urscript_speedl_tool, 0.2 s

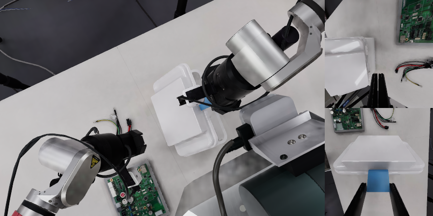R 134 685 164, -19 98 -6, -33 0 94, 48. L -71 759 44, 49 85 18, -80 53 -28, 0. Camera 933, 0 98 19, 100 0 0

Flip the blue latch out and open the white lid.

speedl(in_tool([-0.055, 0.001, 0.026, 0.00, 0.11, -0.02]), a=5) # right
rq_move(130) # right
speedl(in_tool([-0.010, -0.004, 0.022, 0.00, 0.00, 0.00]), a=5) # left
rq_move(253) # left
